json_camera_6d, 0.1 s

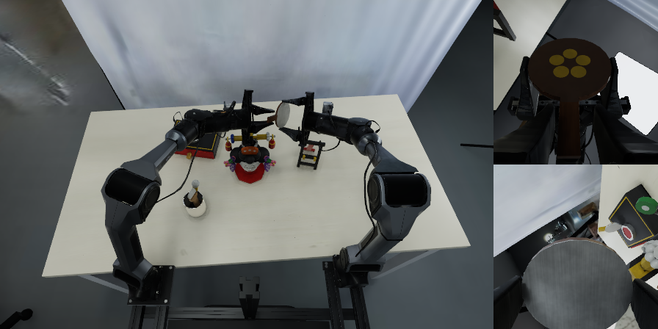R 121 -152 871, -80 -29 52, -5 91 42, 82. L 65 -141 830, 92 -13 38, 5 -90 -43, 28. Camera 934, -1 -53 -85
{"right": {"position": [0.121, -0.152, 0.871], "rotation": [0.597, -0.307, 0.741, -0.054, 0.907, 0.419], "gripper": 0.082}, "left": {"position": [0.065, -0.141, 0.830], "rotation": [-0.398, -0.411, 0.820, 0.047, -0.902, -0.429], "gripper": 0.028}}

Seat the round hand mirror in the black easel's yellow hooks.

{"right": {"position": [0.121, -0.153, 0.869], "rotation": [0.597, -0.310, 0.740, -0.054, 0.905, 0.422], "gripper": 0.069}, "left": {"position": [0.065, -0.138, 0.832], "rotation": [-0.400, -0.409, 0.820, 0.049, -0.903, -0.427], "gripper": 0.031}}
